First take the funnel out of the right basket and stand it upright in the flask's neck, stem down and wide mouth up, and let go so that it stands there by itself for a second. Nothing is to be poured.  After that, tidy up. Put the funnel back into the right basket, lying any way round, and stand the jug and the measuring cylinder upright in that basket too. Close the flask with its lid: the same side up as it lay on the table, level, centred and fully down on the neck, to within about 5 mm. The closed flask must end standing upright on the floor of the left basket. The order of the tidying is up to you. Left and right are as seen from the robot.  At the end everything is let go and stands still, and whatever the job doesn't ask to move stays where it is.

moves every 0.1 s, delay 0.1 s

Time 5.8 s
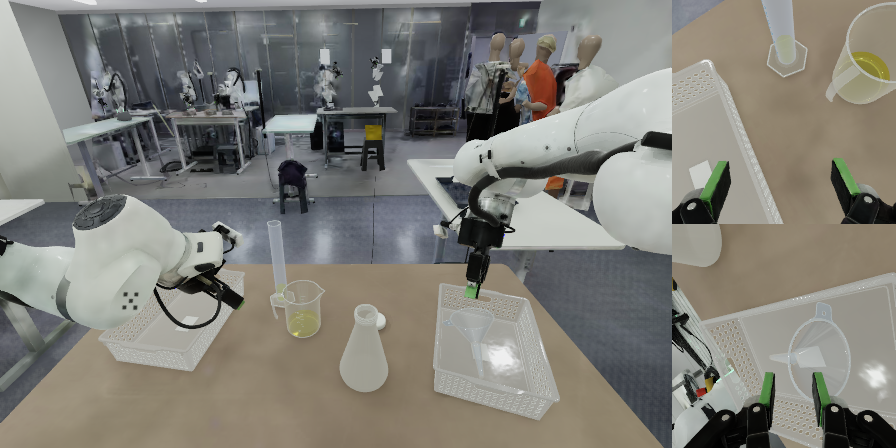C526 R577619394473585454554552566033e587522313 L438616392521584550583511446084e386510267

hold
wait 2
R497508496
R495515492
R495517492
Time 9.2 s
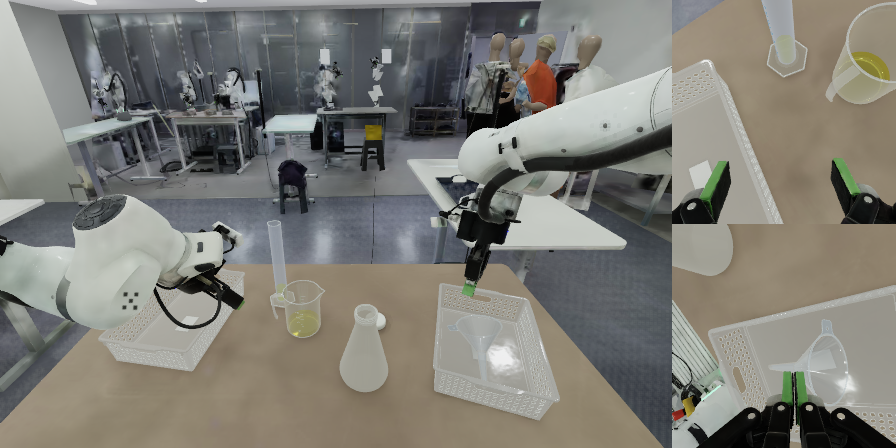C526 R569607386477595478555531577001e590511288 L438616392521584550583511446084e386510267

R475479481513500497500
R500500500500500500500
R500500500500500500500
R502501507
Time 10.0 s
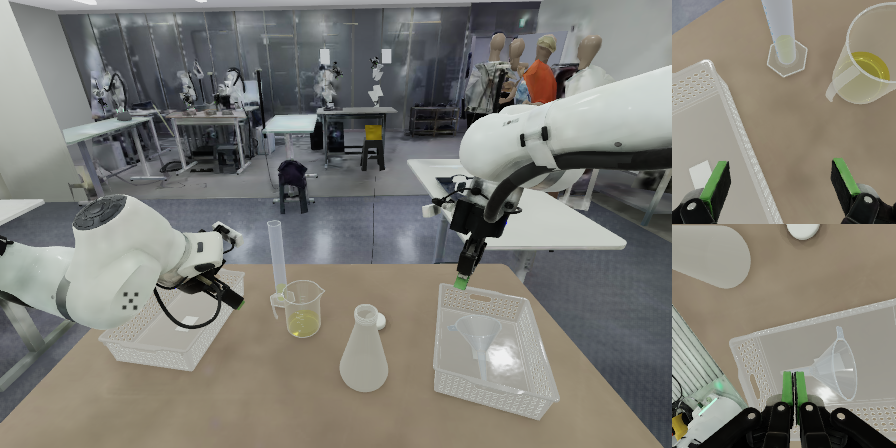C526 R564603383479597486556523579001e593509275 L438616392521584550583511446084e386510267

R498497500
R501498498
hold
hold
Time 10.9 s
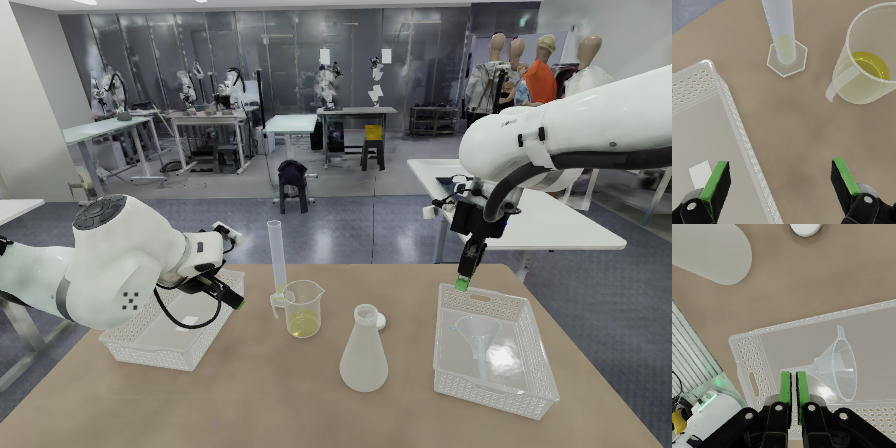C526 R567604383478595480553529580013e592510281 L438616392521584550583511446084e386510267

R525516514485494503519
R512507507491496502510
R511507506492497502500
R511508503492497502500
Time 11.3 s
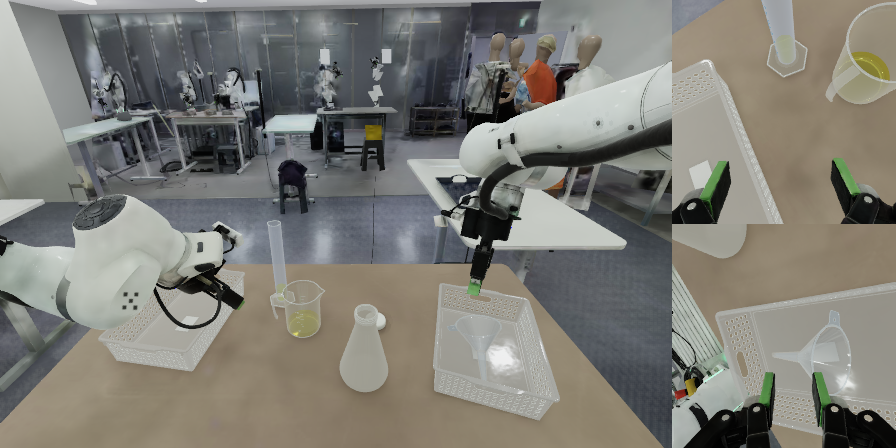C526 R574609386477590464547543577033e589514298 L438616392521584550583511446084e386510267

R516512507490497502500
R509509508494498501500
R503505502495498501500
R502504500496498501500
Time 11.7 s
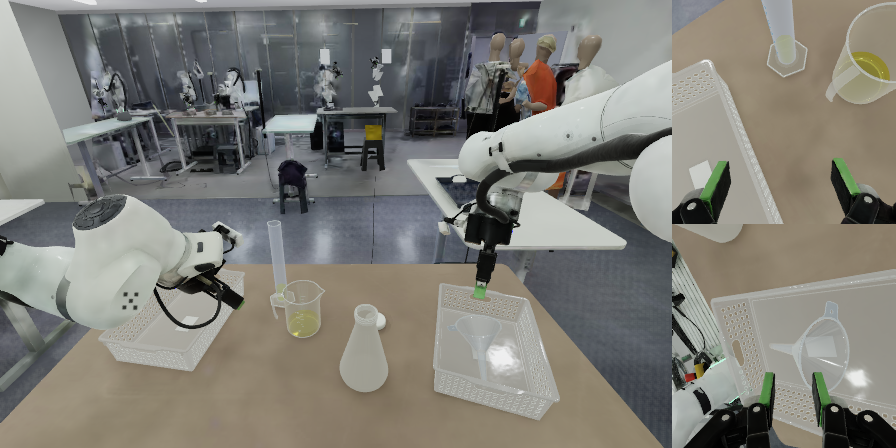C526 R578613388476586454543551574033e588518307 L438616392521584550583511446084e386510267

R505509501495498501500
R505509504495498501500
R503505502495498501500
R503504502496498501500
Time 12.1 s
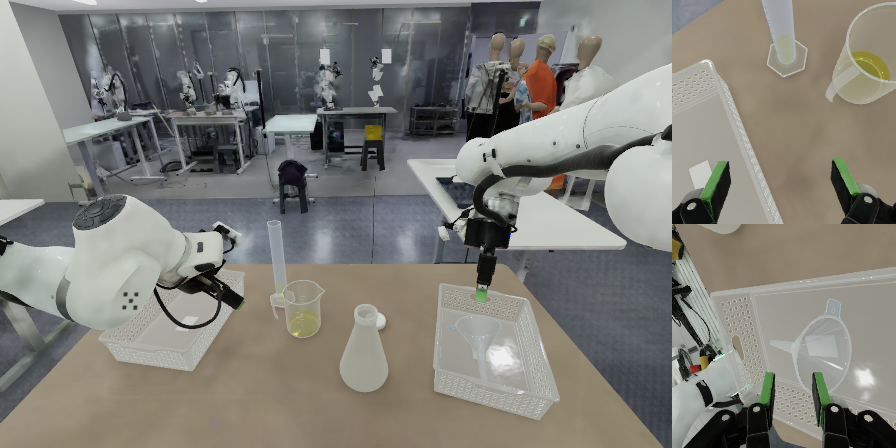C526 R579616388476582448540557572033e587521312 L438616392521584550583511446084e386510267

R503506502496499501500
R502505502
R501502502
hold
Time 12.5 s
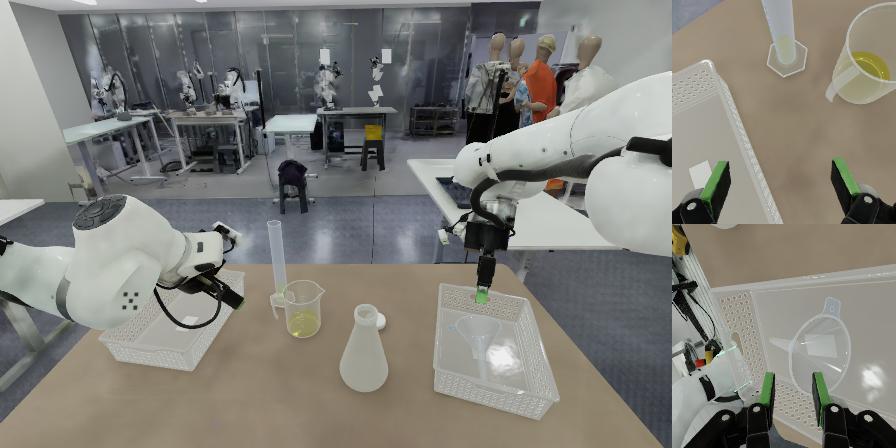C526 R580618389476580445539560570033e587523315 L438616392521584550583511446084e386510267

hold
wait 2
R498507494
R496513490
R496516489
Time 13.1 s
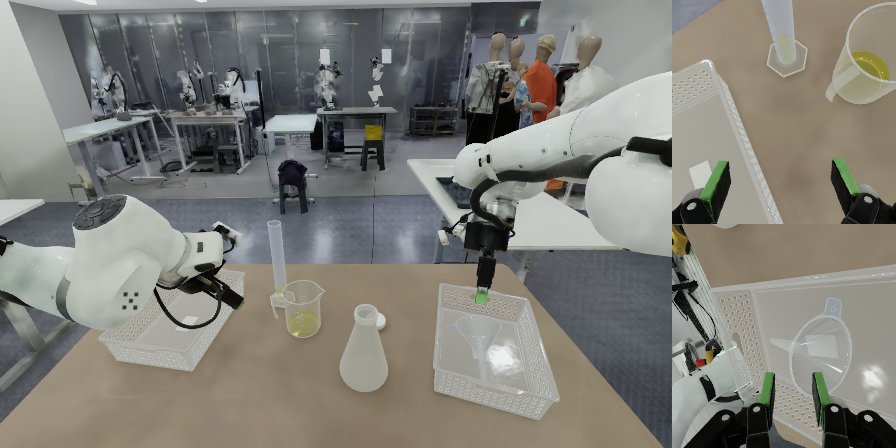C526 R580621387476580444539560570033e587523315 L438616392521584550583511446084e386510267

R497512492
R498508493
R498507494
R498507495
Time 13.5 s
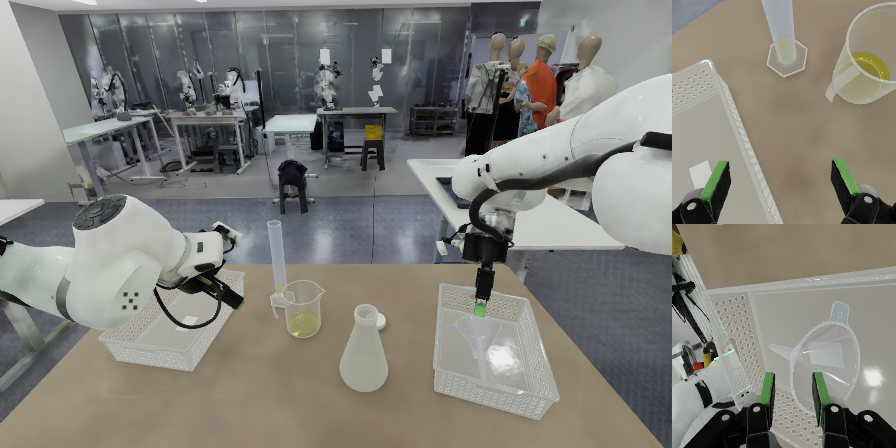C526 R578624384476580445539560570033e587522313 L438616392521584550583511446084e386510267

R498507496500500500500
R498507496
R498506496
R498504497
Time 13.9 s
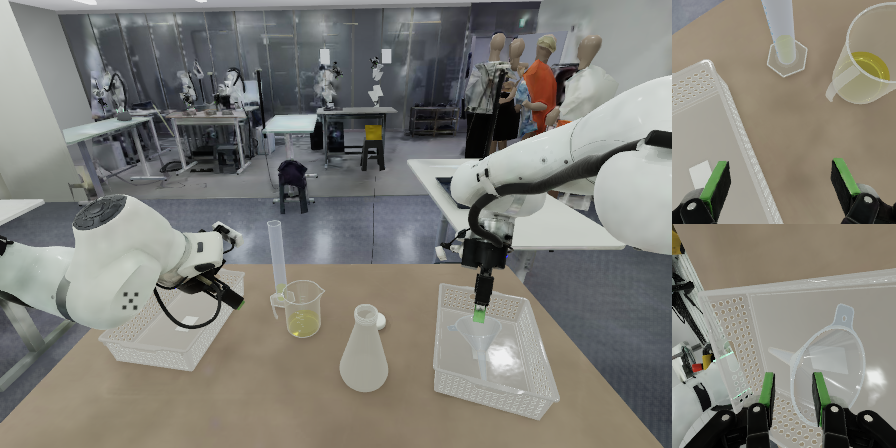C526 R578627382476579444539560569033e587522313 L438616392521584550583511446084e386510267

R499502498
hold
hold
hold
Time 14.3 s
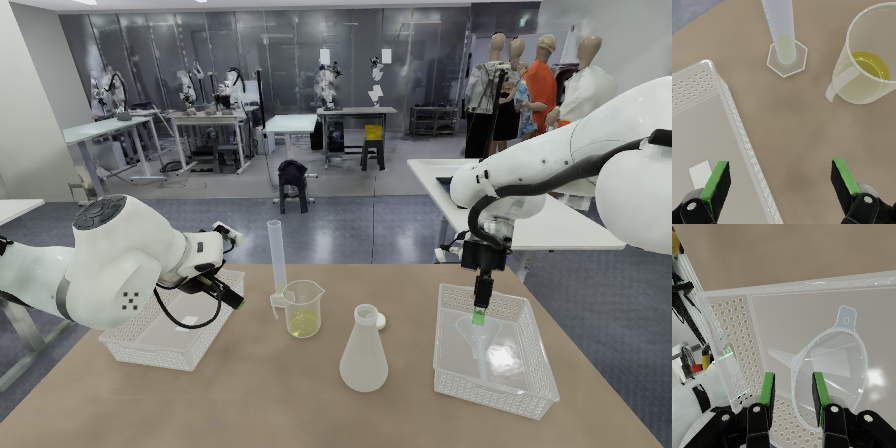C526 R577627381476580445539560570033e587521312 L438616392521584550583511446084e386510267

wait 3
R500500500499500500468
R500500500499500500468
R500500501500500500471
R500500501500500500481
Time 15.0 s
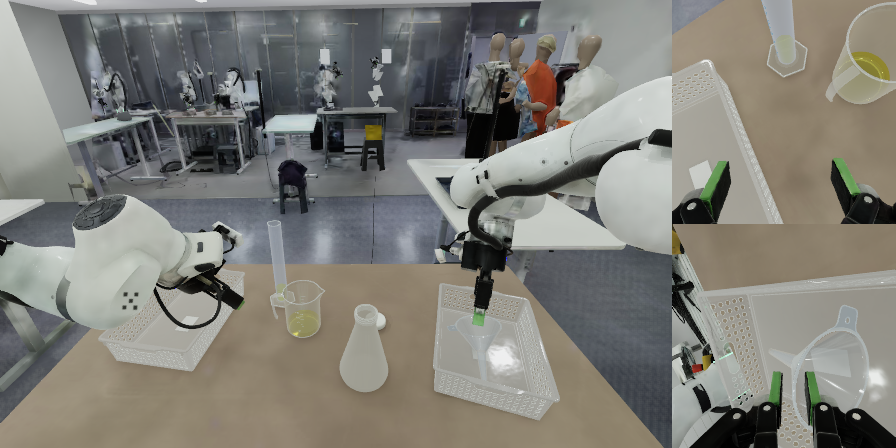C526 R577627381476579444539560570010e587521312 L438616392521584550583511446084e386510267

R500500500500500500491
hold
hold
hold
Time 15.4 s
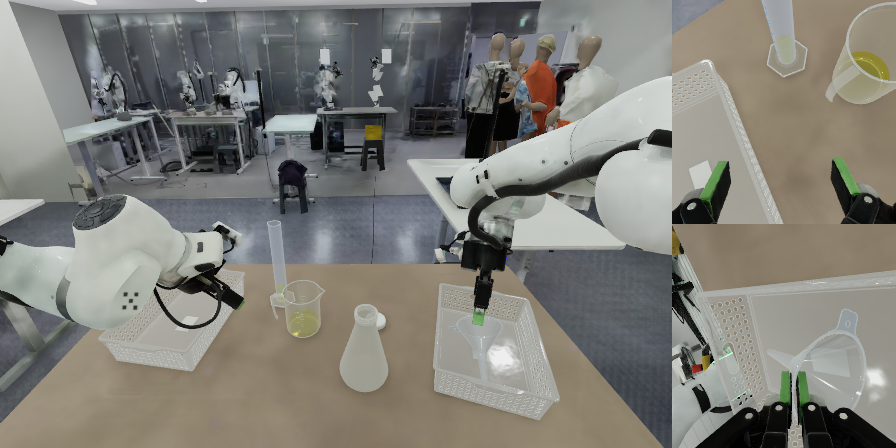C526 R577627382476580445539560570004e587519308 L438616392521584550583511446084e386510267

R500484500505500499497
R500468501510500498497
R493451495516500496497
R487449488518500495497
R479461484517500495497
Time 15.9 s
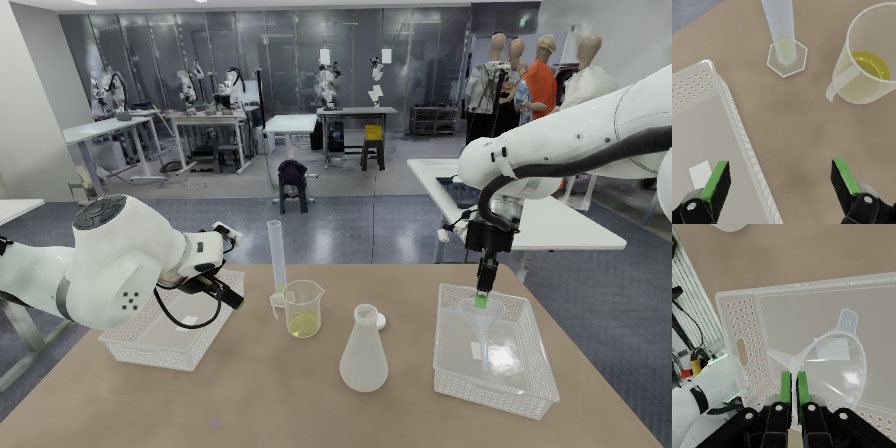C526 R575610381479590461541544580004e589514295 L438616392521584550583511446084e386510267

R475470482515500495497
R476480484513500496497
R476483485512500496497
R477484484511501497497
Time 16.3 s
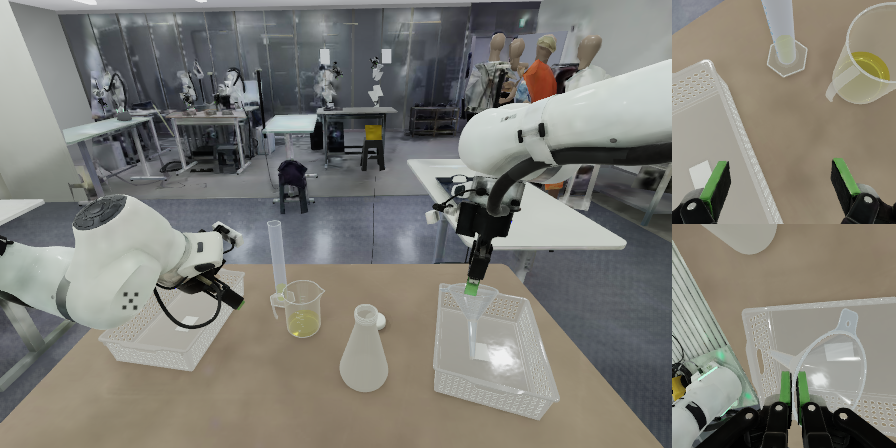C526 R564599375484597479542525587004e593509273 L438616392521584550583511446084e386510267

R477484485511501497497
R476484484511500497497
R477484484511500496497
R476484485511501496497
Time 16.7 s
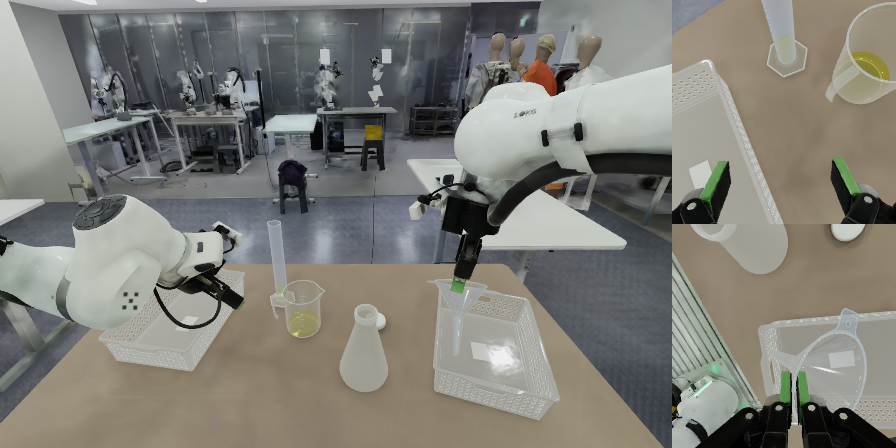C526 R554592369488599494543510590004e596509259 L438616392521584550583511446084e386510267

R476483485511501497497
R477483486511500497497
R477483487511500497497
R475483487511501497497
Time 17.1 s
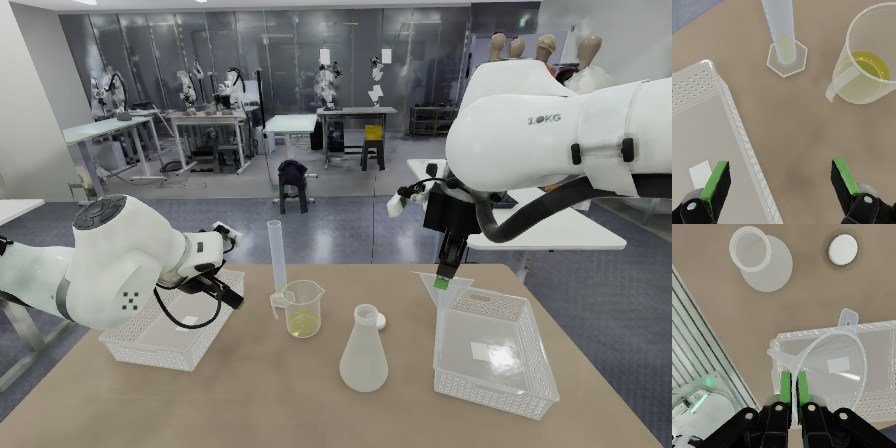C526 R543584363492599510543495590004e599512248 L438616392521584550583511446084e386510267

R475484488511501497497
R476483489511501496497
R475483490511501496497
R474482492512500497497
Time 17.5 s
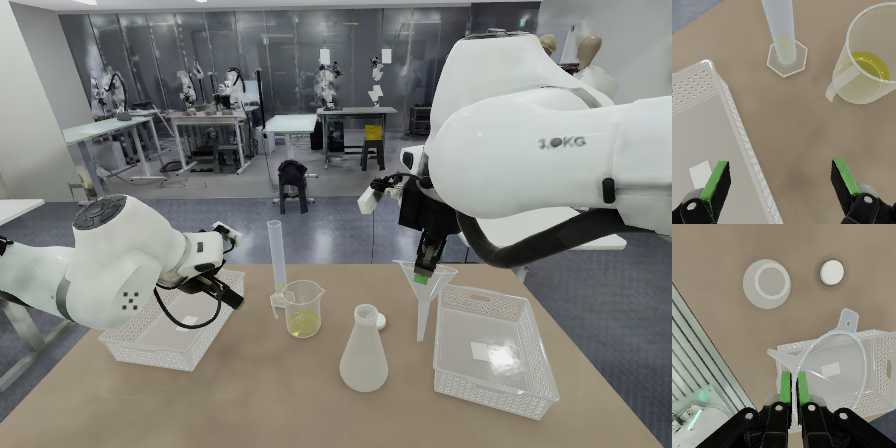C526 R532577358496597525543479588004e599514241 L438616392521584550583511446084e386510267

R473482494512500497497
R474483497512501497497
R473484500511501497497
R484490503507501498497
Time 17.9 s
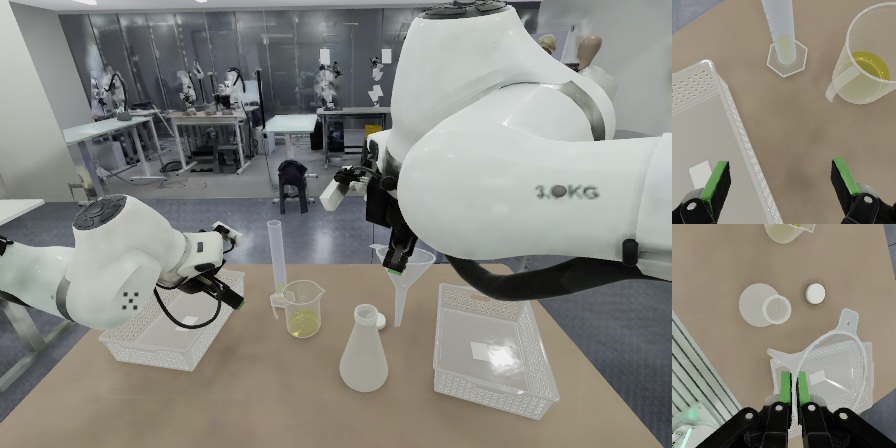C526 R520570356499591540542464583004e598515238 L438616392521584550583511446084e386510267

R486493505506501498497
R486493507506500497497
R482492504507500497497
R488495504505501498497
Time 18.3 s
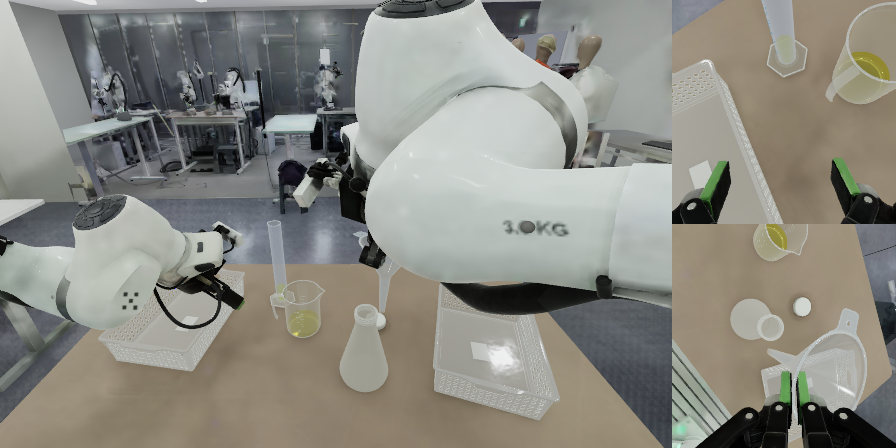C526 R514567358502588547541456580004e595514238 L438616392521584550583511446084e386510267

R492499505506501499497
R492504503506500499497
R493506502506500498497
R496504503505501498497
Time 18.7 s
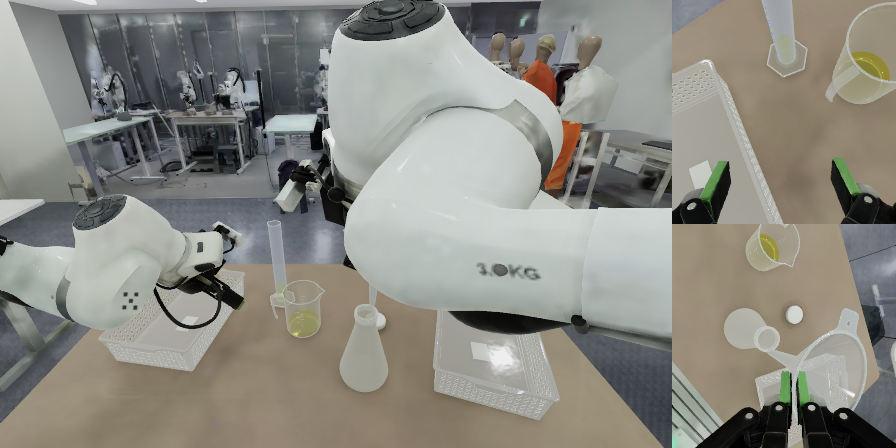C526 R510568359503584553540450577004e593514238 L438616392521584550583511446084e386510267

R496502503505501499497
R494504502505500499497
R495505502505500499497
R498502502503500499497
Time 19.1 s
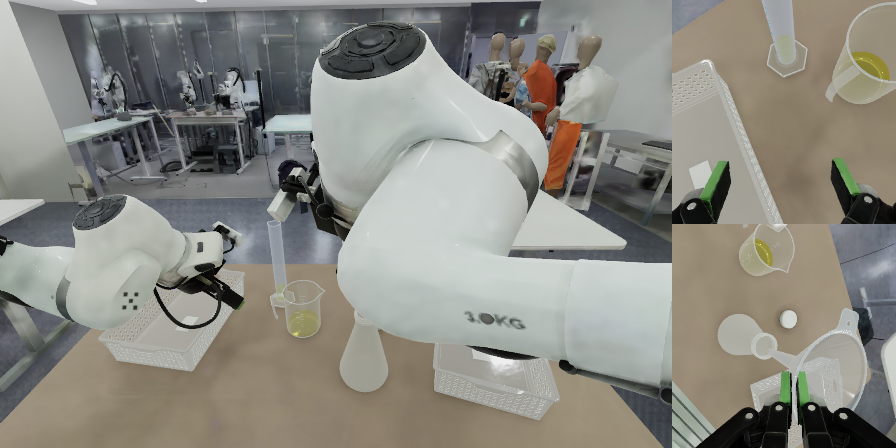C526 R508569359505581558540445574004e591515238 L438616392521584550583511446084e386510267

hold
R501499501
hold
hold
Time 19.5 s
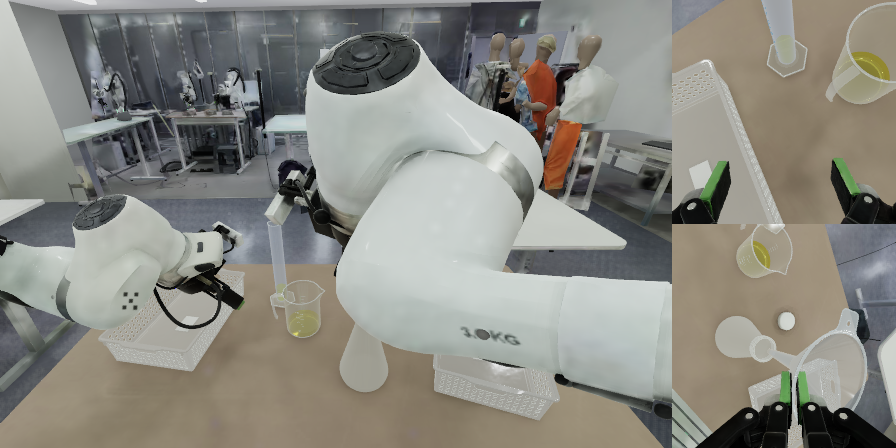C526 R508569360505581559539444573004e591515238 L438616392521584550583511446084e386510267

R501511500
R501522500
R500531501
R500531502
R499518502
